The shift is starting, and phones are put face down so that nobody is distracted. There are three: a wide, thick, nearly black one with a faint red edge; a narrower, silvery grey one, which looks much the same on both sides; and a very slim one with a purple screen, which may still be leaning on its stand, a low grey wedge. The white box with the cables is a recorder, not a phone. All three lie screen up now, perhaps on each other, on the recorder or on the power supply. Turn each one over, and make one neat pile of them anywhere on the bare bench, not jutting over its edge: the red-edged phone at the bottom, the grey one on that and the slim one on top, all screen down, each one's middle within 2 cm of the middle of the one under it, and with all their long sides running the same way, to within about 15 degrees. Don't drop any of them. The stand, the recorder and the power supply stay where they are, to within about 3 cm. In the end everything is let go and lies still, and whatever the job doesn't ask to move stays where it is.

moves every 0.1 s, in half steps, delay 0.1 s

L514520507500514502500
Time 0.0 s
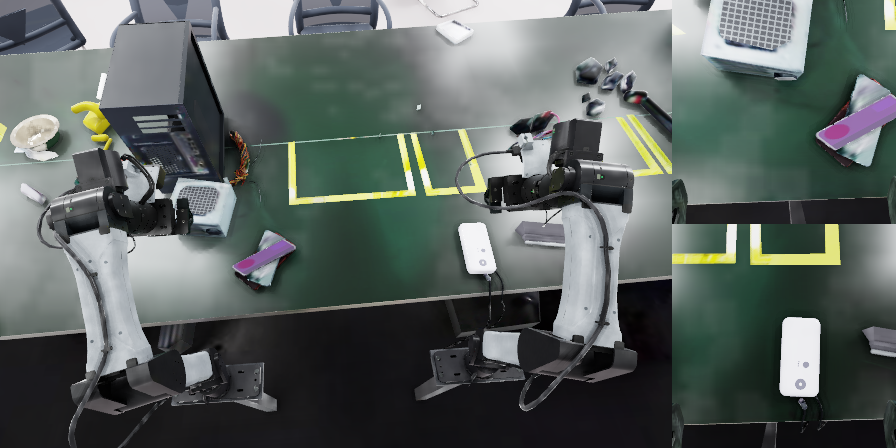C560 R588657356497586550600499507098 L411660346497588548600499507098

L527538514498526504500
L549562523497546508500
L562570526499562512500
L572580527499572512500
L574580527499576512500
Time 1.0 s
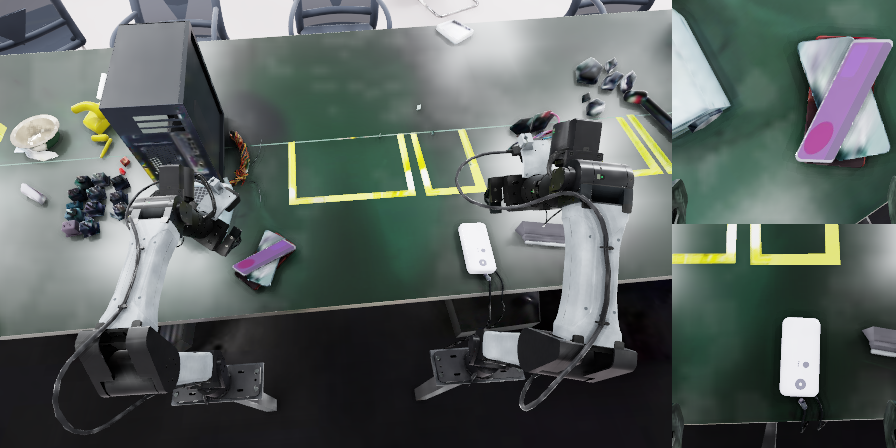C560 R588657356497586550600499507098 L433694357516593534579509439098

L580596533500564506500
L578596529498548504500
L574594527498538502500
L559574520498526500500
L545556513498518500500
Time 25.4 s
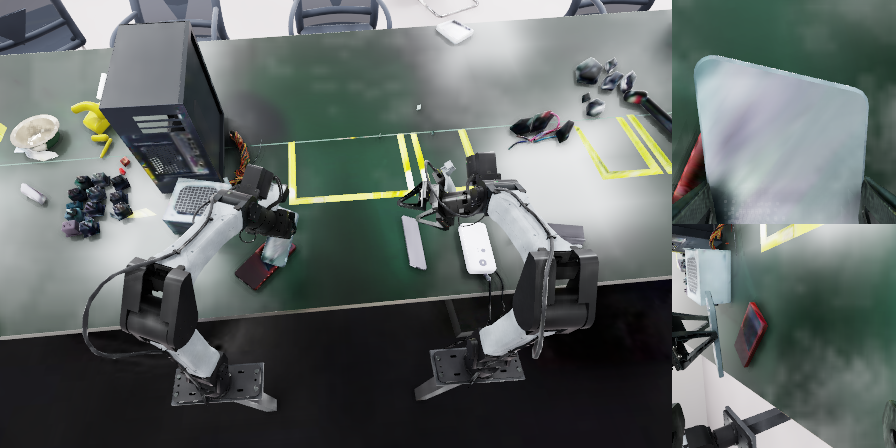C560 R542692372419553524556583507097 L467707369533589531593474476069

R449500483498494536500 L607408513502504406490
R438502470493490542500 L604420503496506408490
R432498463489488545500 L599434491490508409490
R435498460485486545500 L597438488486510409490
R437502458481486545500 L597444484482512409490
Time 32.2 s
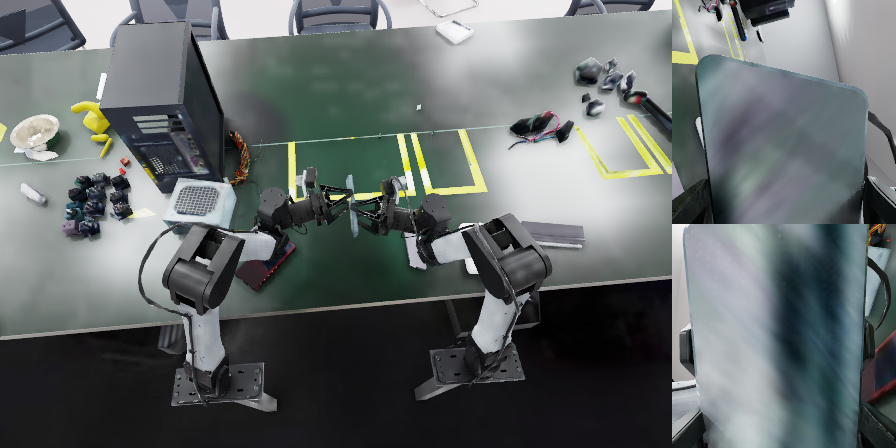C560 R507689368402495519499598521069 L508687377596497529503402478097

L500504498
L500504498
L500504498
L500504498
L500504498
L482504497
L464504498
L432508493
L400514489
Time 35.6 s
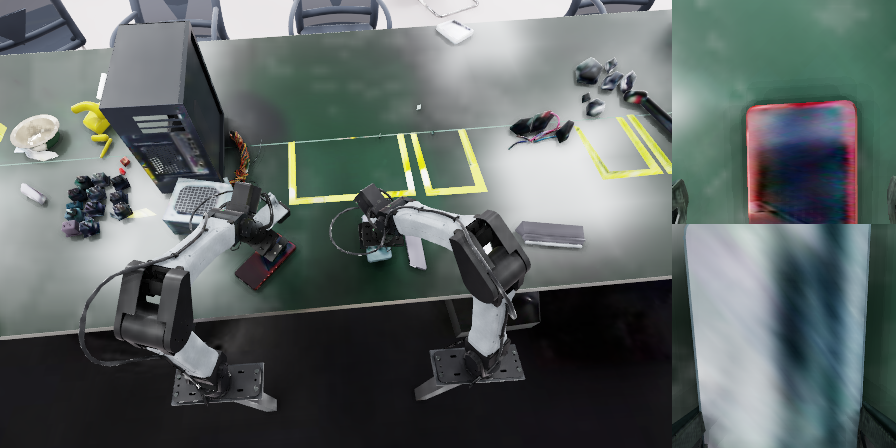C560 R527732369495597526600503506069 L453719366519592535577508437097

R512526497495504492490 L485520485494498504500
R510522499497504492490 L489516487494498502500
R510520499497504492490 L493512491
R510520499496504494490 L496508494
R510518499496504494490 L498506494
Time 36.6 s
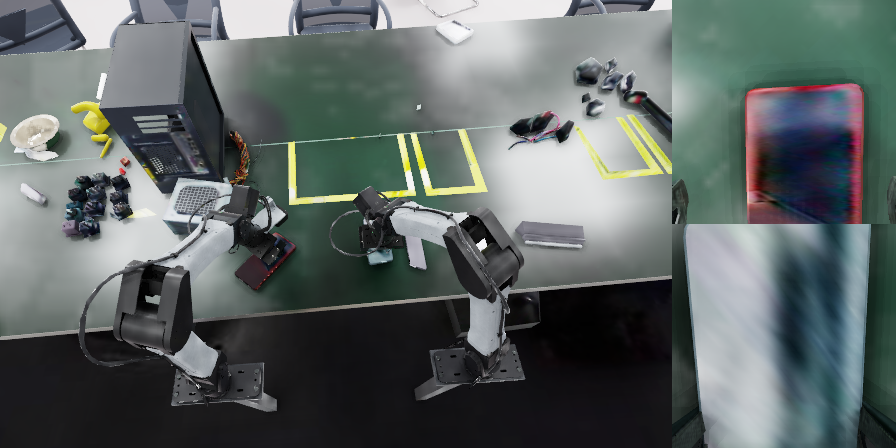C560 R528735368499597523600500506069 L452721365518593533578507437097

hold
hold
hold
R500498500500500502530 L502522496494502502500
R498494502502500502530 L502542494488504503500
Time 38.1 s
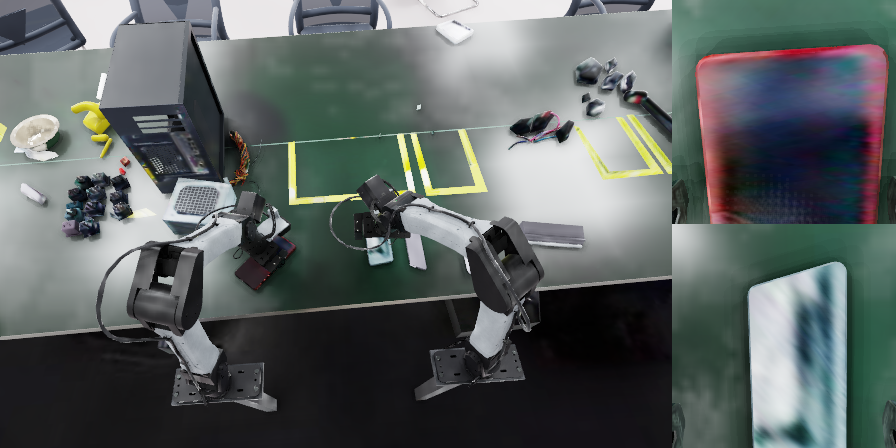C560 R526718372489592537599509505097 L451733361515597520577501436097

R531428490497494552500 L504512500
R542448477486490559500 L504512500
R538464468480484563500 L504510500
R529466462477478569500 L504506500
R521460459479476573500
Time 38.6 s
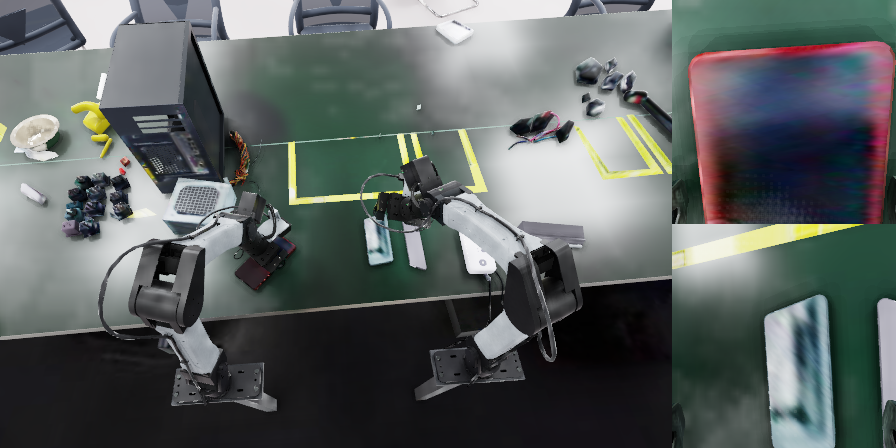C560 R536704375460584536591542500097 L451735361515597519577501436097

R519456455481474575500
R513456451483474571500
R509454453485476567500
R501460458490478555500
R496464466495480548500
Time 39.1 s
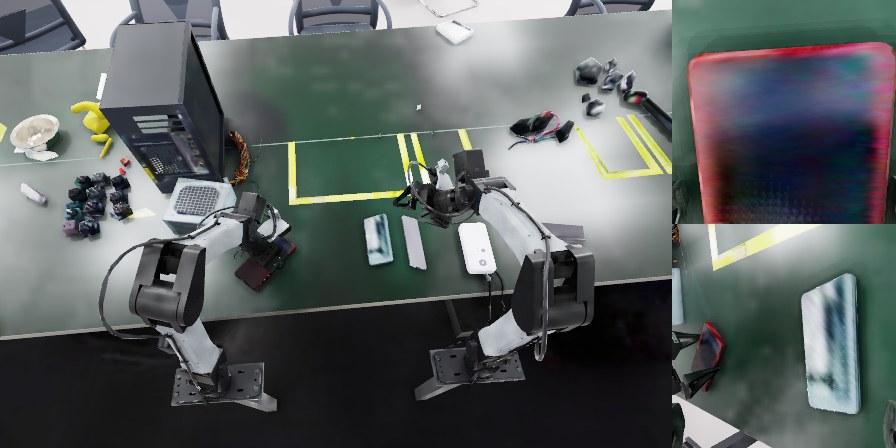C560 R544696372430567525569573497097 L451735361515597519577501436097

R490476473500484534500
R489486479500488524500
R489494481501490516500
R493500483499492512500
R497502486499494510500
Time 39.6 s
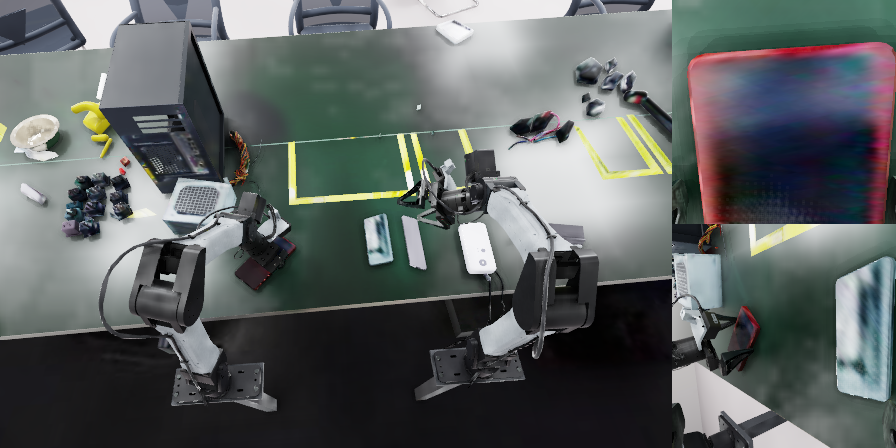C560 R543693370422559522560580500097 L451735361515597519577501436097

R497502486499494510500
R497504486497496508500
R497506488498496504500
R499506492
R500504496
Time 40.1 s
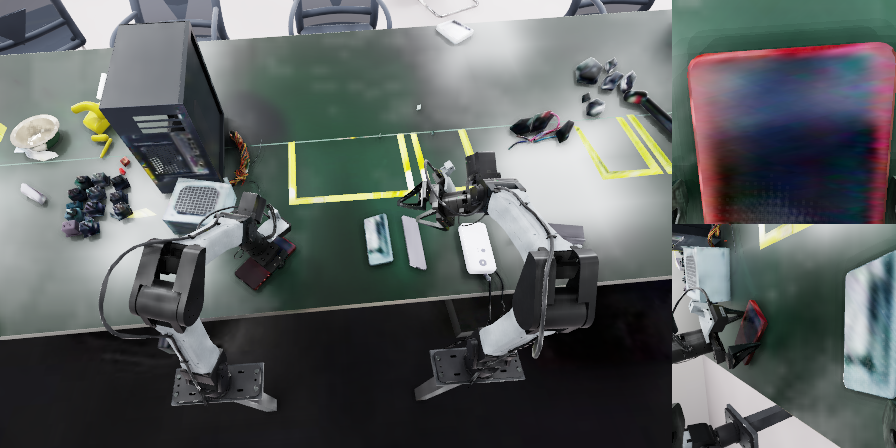C560 R542693369419556520557582502097 L451735361515597519577501436097

R500504498
hold
hold
L500500500500500500460
L500500500500500500460
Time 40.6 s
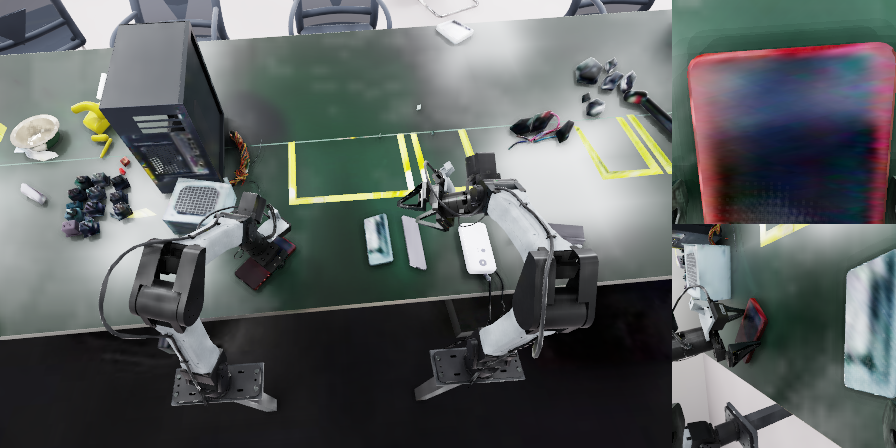C560 R542693369419556520557582502097 L451735361516597518577500436081

L498500502500500500460
L496500502500500502460
L498500502500500502460
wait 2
L500482506506498498490
L501466510510498499490
L503440516518500495490
L504414524528500494490
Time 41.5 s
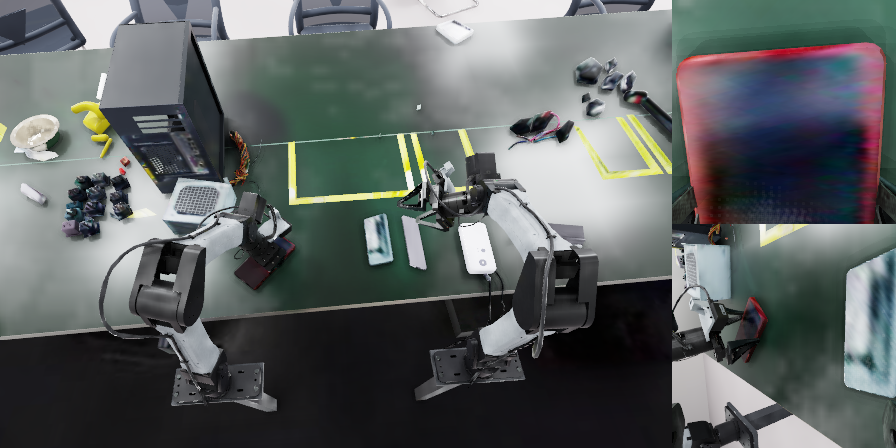C560 R542693369419556519557582502097 L451734361515597519577501436081

L524398528524496476490
L540398525515492459490
L563406524500488440490
L574398531495484425490
R484496501501500508500 L584390538494482417490
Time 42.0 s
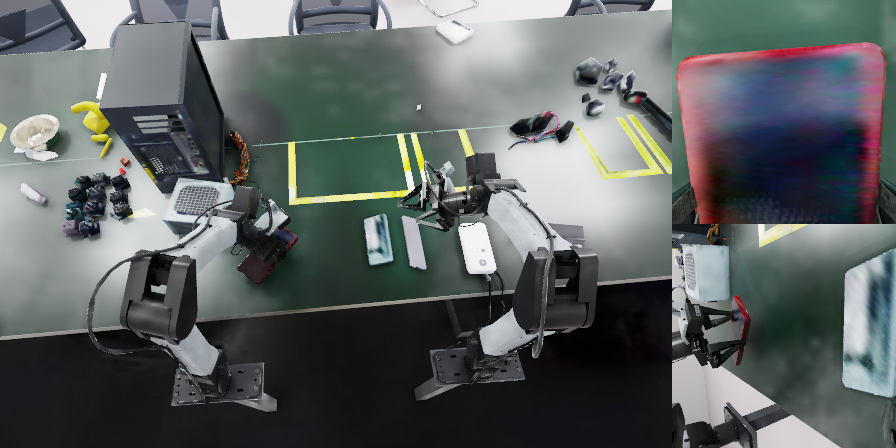C560 R543693369420556520557582502097 L457723364532592524578489439081

R470494502505498516500 L588396530488482413490
R446490500508496529500 L591400524484484411490
R424482491508492537500 L591400524482484409490
R411474482503490542500 L589396524480484406490
R411470478501490544500 L585396516476486406490
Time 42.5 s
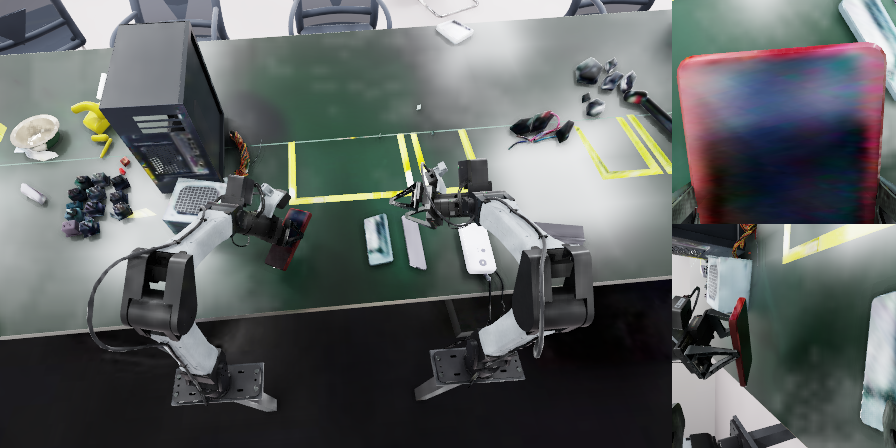C560 R534694373413541525545588513097 L472711371568569527570450449081

R413468476497490546500 L582406502466490408490
R417474476491490543500 L577422483456494409490
R417486476485490541500 L576428477450496410490
R419502481481490539500 L578434471446502414490
R427510483480490535500 L570446471439506422490
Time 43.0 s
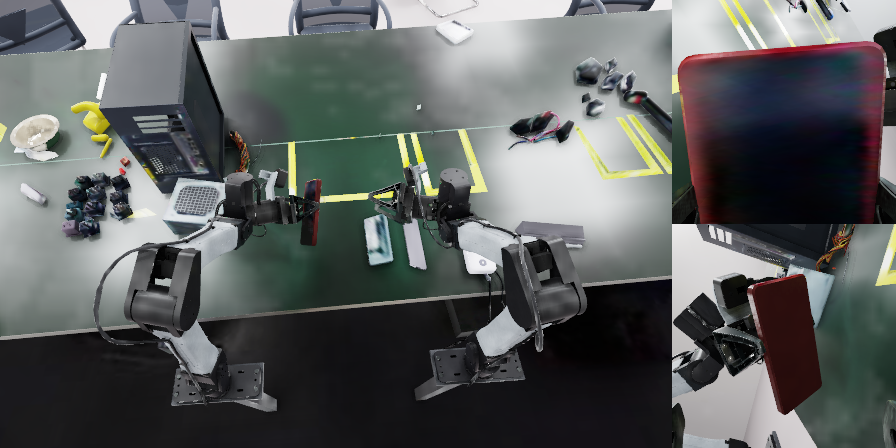C560 R517686372403509523516594531097 L486693378591521535537421451081

R435510490478492531500 L558462474434506431490
R450510497480496523500 L541476481439506448490
R460506499483498517500 L531482490447504460490
R476502502487502511500 L516486497462500475490
R484496503494502506500 L506488500475498486490
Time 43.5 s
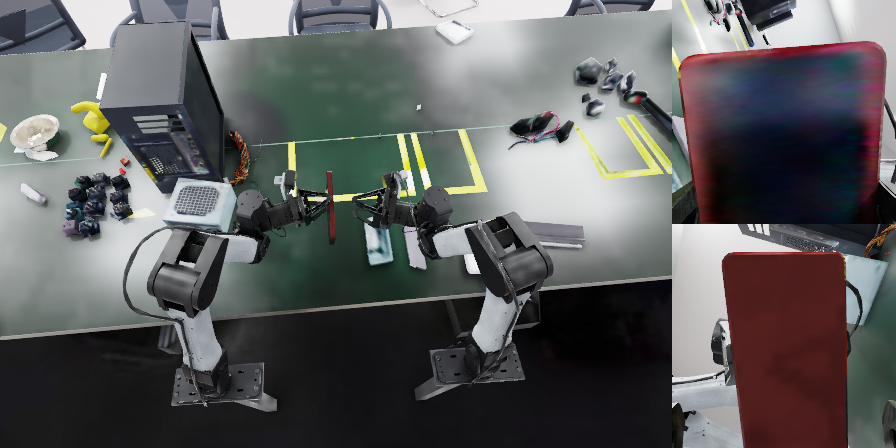C560 R508688371402496518500597525097 L496688376595497530506404473081

R490494503 L500488500486498493490
R492492501 L500486498494500494490
R492492501 L500486496
R492492501 L500488496
R492494501 L500490496
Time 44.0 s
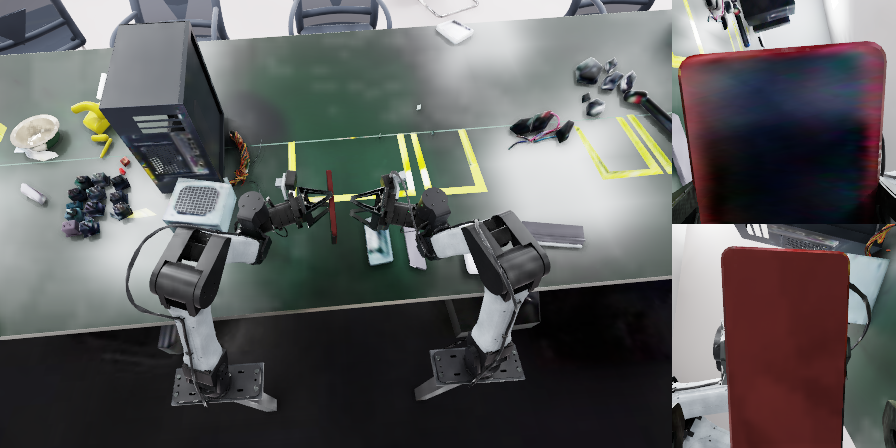C560 R507688371402495519500597522097 L496688376595496531503402479081

R494494502 L500490496
R498494502 L500490498
R498494504 L500490498
R498496502 L500492498
R500496502 L500492498
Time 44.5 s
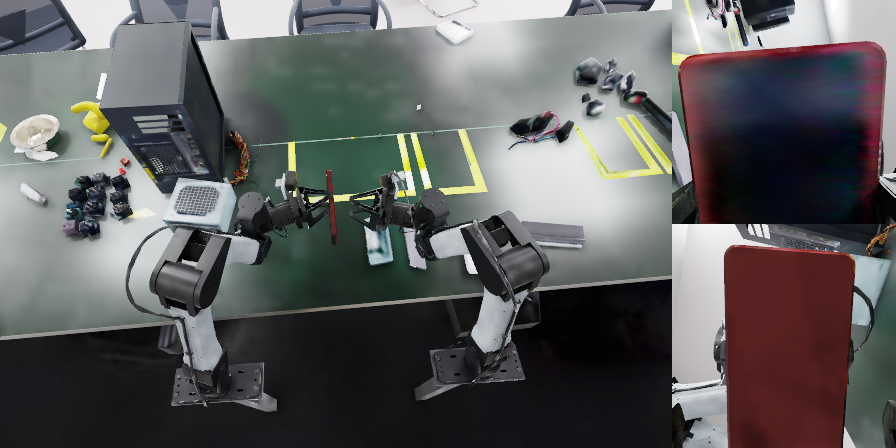C560 R506688371402495519500597523097 L496688376595496531503402480081

R498494502 L500494498
R500496502 L500494498
L500494498
L500494498
L500494498
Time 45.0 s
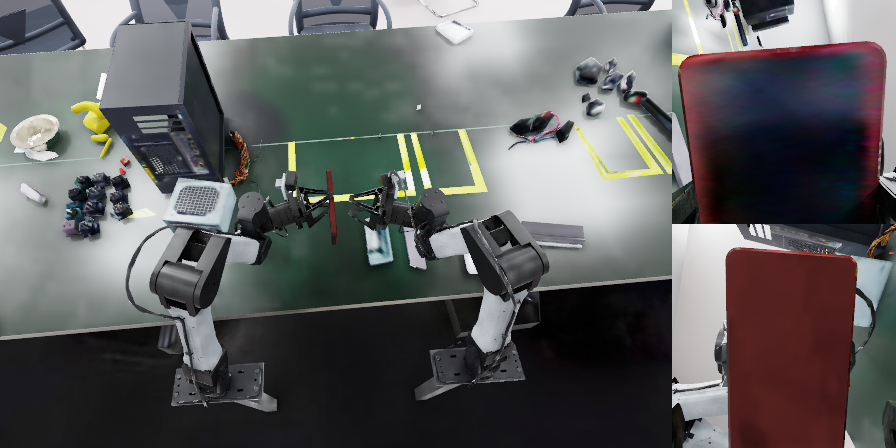C560 R506687371402495519499597524097 L496688376595496531503402479081

L500494500
L500494500
L500494500
L500494500
L500496500
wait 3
R491502491498498500500
R481504483496498500500
R472506476494498498500
R470508474492498497500
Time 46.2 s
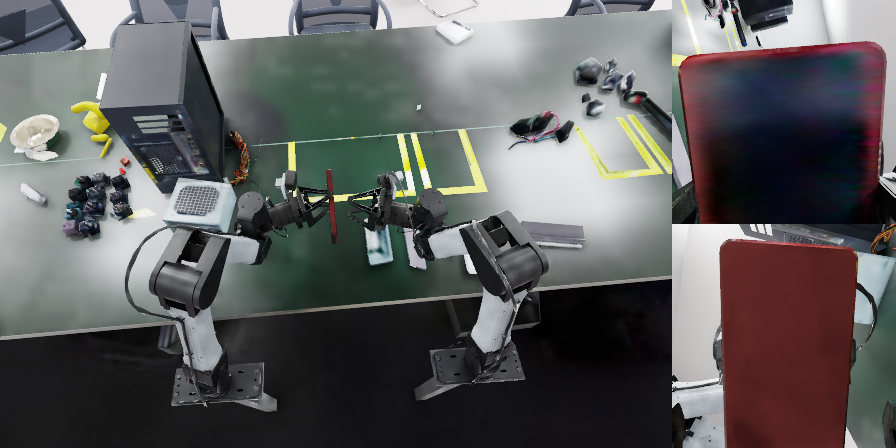C560 R504687369402495517499597523097 L496687376595496531502402479081

R471508482494502498500
R471504488
R470504494
R472502500
R478502505
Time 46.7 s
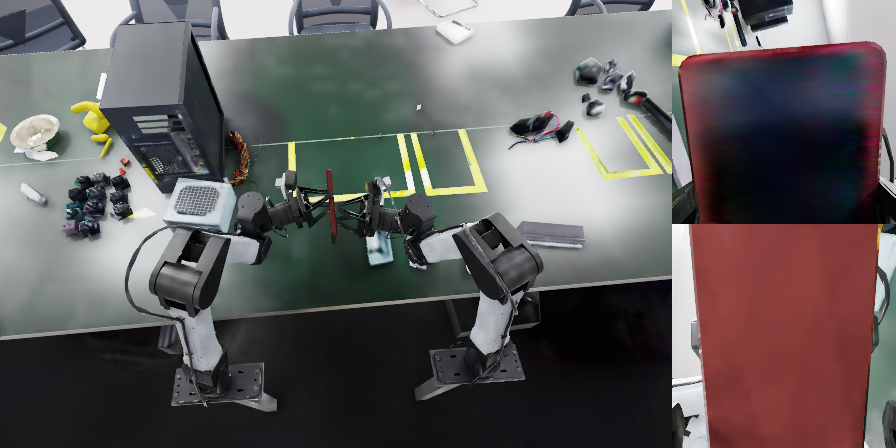C560 R497688366401496516499598521097 L496687376595496531502402479081

R484502505
R490506505
R494506506
R498506504
R498506504
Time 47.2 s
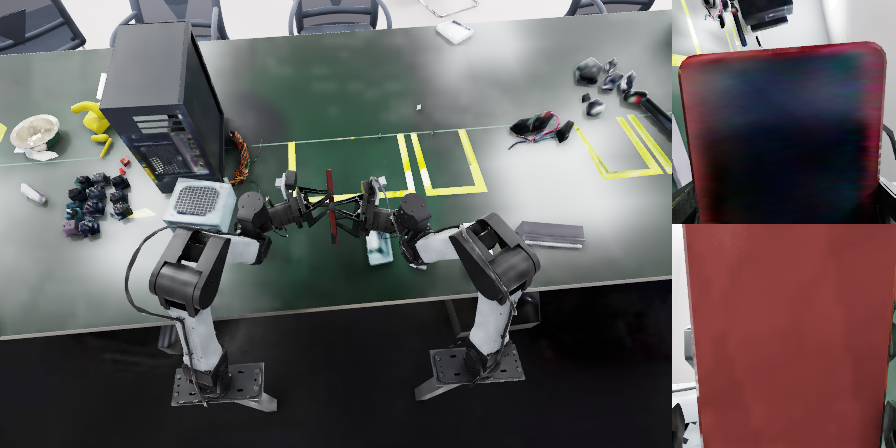C560 R495688366402495517499598521097 L496687376595496531503402479081

R498506502
R498506502
R498504502
hold
hold
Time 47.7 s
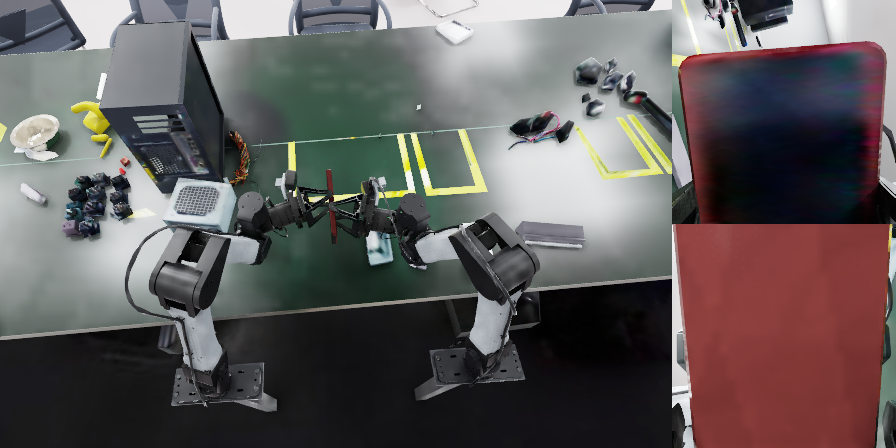C560 R495688367402496518500598521097 L496687376595496531503402479081

R500500500500500500460
R500500500500500500460
R500498498500498500460
R500498498500498500460
R500498498500498500460
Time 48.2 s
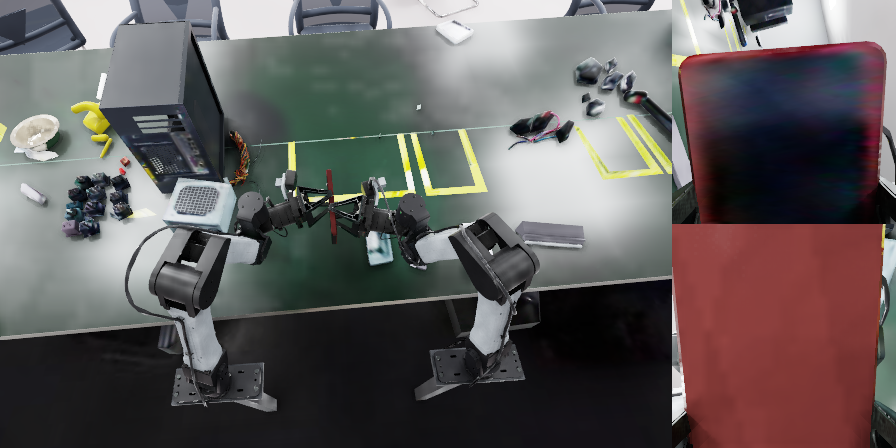C560 R495689367402497518501598521082 L496687376595496531502402478081

hold
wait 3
L500500500500500502518
L500500500500500500518
L500500500500500500516
R502492500
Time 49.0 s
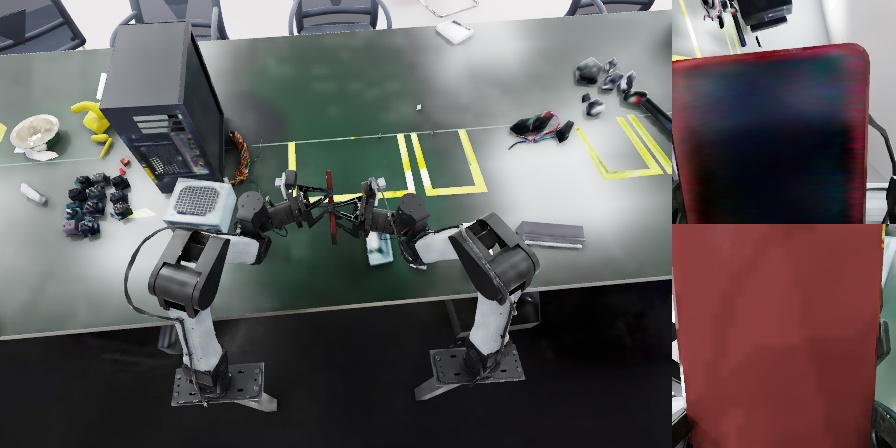C560 R495690367402498518501598519082 L496686375595496531503402478097

R502492500 L500504502
R502492502
R502492502
R502494502
R502494502 L482504499
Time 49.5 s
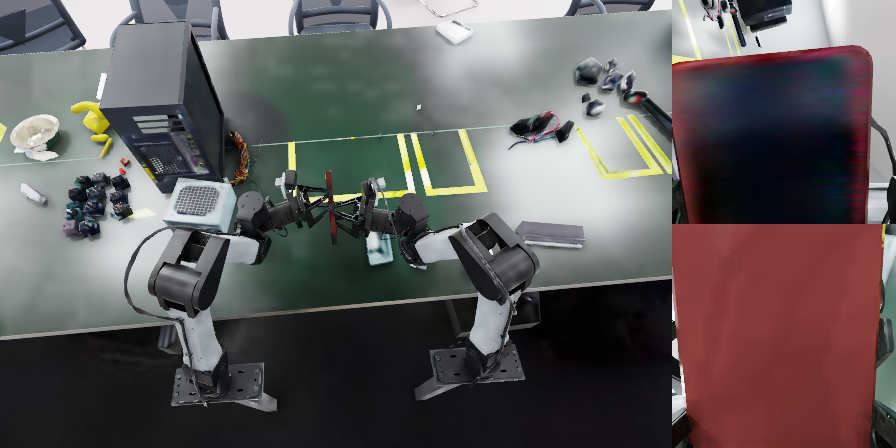C560 R495689366402497518501598520082 L496686375595496531503402478097

R502496502 L464504498
L434506492496500506500
L405510484491500509500
R498508502501504488490 L376514460484500525500
R498518504500506474490 L360516440481500541500
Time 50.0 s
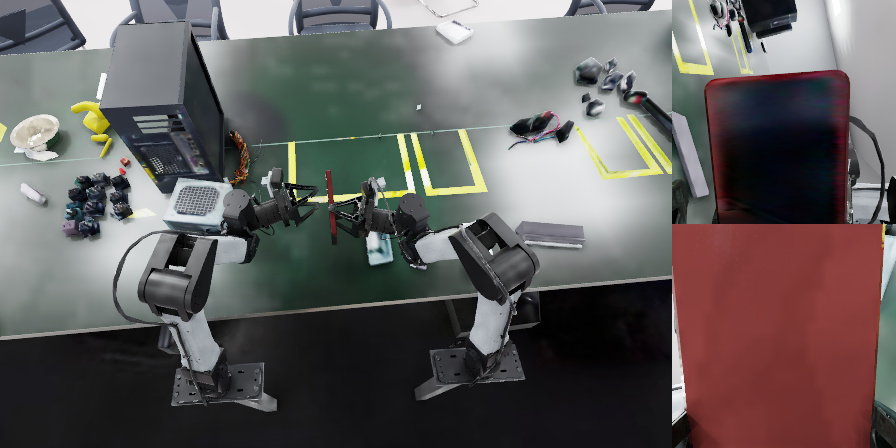C560 R495690367402500518503598518082 L482688376594504535509401489097

R498526504505510456490 L364502431495504544500
R494508504520510447490 L378478440521510542500
R489498507530508444490 L410468468538514533500
R489500511534506440490 L431472485544516529500
R491512515532506436490 L462480495539514519500
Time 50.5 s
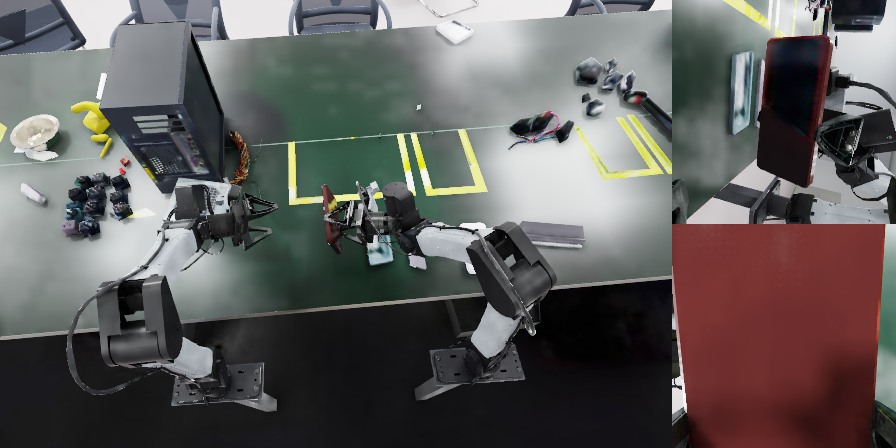C560 R494703366411541519543590506082 L458690363589535531533406511097

R495520518529508434490 L482484505533510510500
R495522520527508434490 L492494505520506503500
R496530524523508431490 L494498502508504499500
R498548524517510427490 L494498502
R505560520513512425490 L494496504
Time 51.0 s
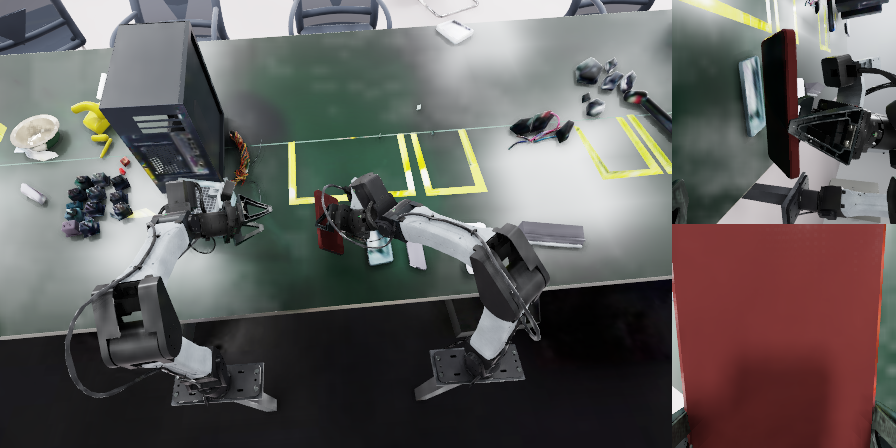C560 R493708366438575524578561511082 L456689364588535532539408495097

R507560518513514425490 L496498502
R509554521513514425490
R511550521513512431490
R515552519510512437490
R519560515507510452490
